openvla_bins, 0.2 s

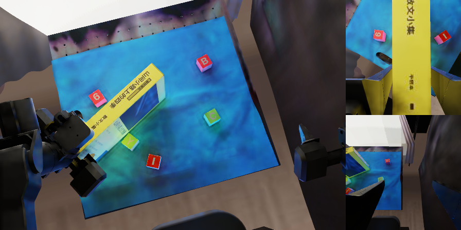R 270 15 589, -19 -55 81, 96 -26 5, 86. L -194 69 721, 24 -5 97, 70 71 -13, 53. Camera 850, 0 -23 -97

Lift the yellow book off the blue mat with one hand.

128 128 128 128 128 128 255 129 130 128 129 128 128 140
